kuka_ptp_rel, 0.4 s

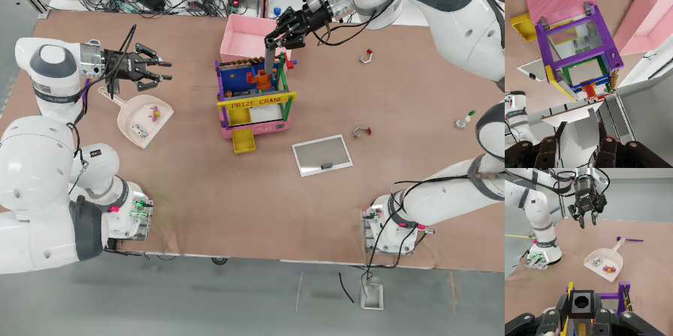R joints 31 -2 3 -113 65 117 -97, 406 -19 458, -22 82 -52, 97 24 -3, 28. L joints 27 -60 -25 -165 -87 94 -52, 331 296 402, 25 -87 -43, 95 13 30, 33. Camera -207 10 1090, 32 1 -95, 5 -100 1

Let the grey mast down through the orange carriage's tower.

R: PTP_REL {A1 -0.29, A2 -0.03, A3 0.35, A4 -0.16, A5 -0.06, A6 0.40, A7 -0.31}
R: GRIP(0.4)
L: GRIP(33.8)
